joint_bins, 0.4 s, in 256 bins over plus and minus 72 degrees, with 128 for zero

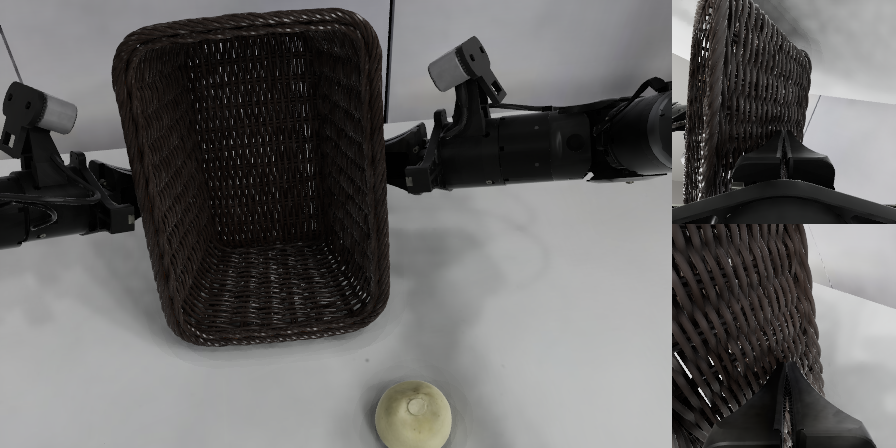R joints 2 130 -79 -85 -59 73, 483 -101 129, 37 88 -31, 75 -48 -45, 0. L joints -6 133 -84 84 -56 -71, 497 74 116, 35 -87 -36, 78 48 -40, 0. Camera 5 11 613, 64 -12 -76, -18 -98 0

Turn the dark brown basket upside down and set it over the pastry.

129 120 129 124 131 114 0 127 122 125 134 129 143 0
